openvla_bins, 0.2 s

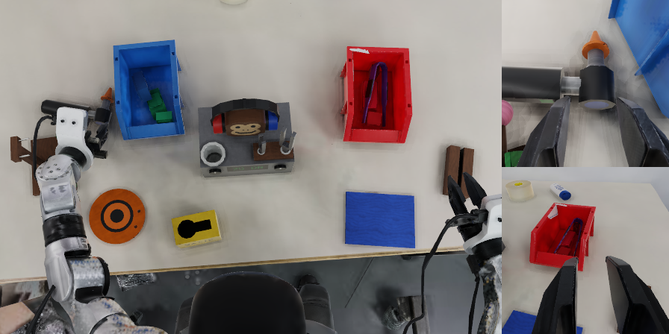R 324 23 761, -18 -85 50, 98 -17 6, 20. L -301 -85 949, 15 -62 77, 99 15 -6, 34. Camera 922, 0 -26 -97

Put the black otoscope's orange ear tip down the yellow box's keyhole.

128 128 128 128 128 128 61 128 126 128 128 128 128 105
